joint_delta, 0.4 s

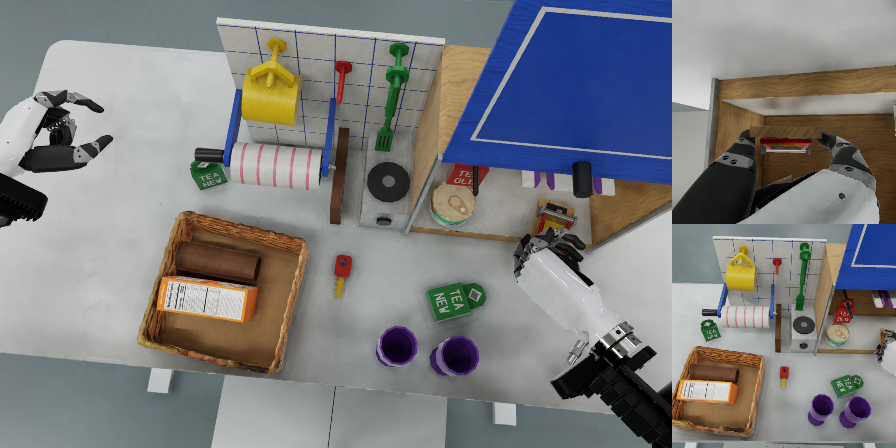R joints -4 -33 79 99 144 -28 16, 421 -282 64, 81 -21 -55, 23 97 -2, 51, tips -3 132 204, -1 185 210, -19 118 166, -41 124 160, -62 131 156. L joints -17 69 -44 -91 54 22 -12, 469 337 173, 53 -75 -41, 84 39 38, 30, tips 13 118 202, 14 168 216, 27 115 170, 49 119 164, 70 124 158. Camera 176 0 757, 32 3 -95, 13 -99 1

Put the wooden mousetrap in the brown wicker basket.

R497499502502497497495453i500500500m500500500 L500500500500500500500505t500501500i500499500m500500500
